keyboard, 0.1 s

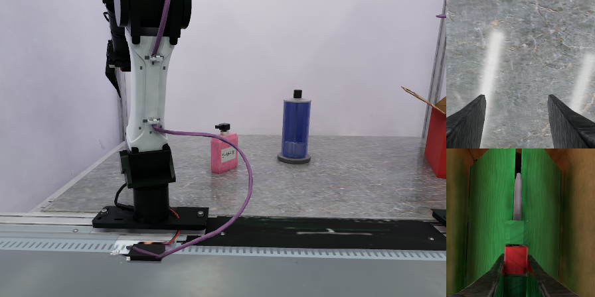R 643 129 881, 32 64 70, 91 -1 -41, 14. L -223 79 816, -12 80 59, 98 1 18, 43. Camera 300, 0 26 96, 100 0 0

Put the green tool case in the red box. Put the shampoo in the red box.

R> x14 L> a3 r1 s1 q1
